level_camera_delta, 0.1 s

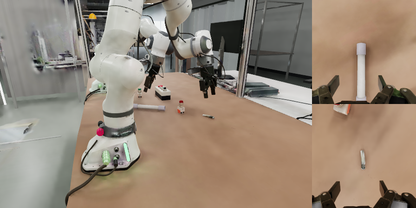R 302 323 1053, 16 98 -15, 67 0 74, 81. L -59 321 1193, -30 95 7, 22 0 98, 80. Camera 454, 0 33 94, 100 1 0

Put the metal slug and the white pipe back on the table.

done
